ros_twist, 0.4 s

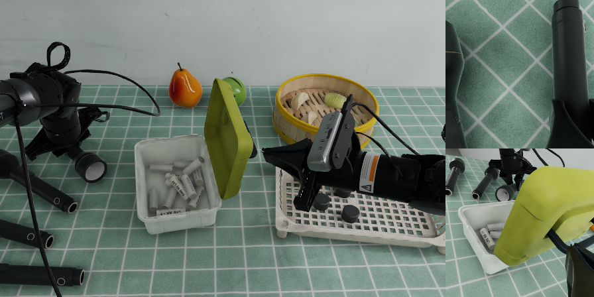R 425 -59 136, 49 84 -23, 86 -43 27, 0. L 565 311 34, 44 23 -87, 69 -71 16, 21. Camera 12 30 522, 74 -3 -67, -2 -100 2

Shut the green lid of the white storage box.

right_twist: {linear: {x: 0.000, y: 0.000, z: 0.000}, angular: {x: 0.00, y: 0.00, z: 0.00}}
right_gripper: {position: 0.000}
left_twist: {linear: {x: 0.001, y: -0.003, z: 0.002}, angular: {x: 0.01, y: 0.00, z: 0.00}}
left_gripper: {position: 0.046}
